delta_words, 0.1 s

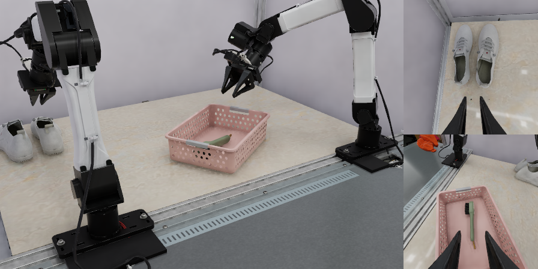R 81 380 1173, -56 60 -57, -76 -9 65, 39. L -454 383 1100, -38 85 36, 79 10 60, 21. Camera 555, 0 40 92, 100 0 0

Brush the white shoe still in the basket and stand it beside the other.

R right 0 open 1 L right 2 down 6 near 3 tipnear 2 tipright 1 open 1
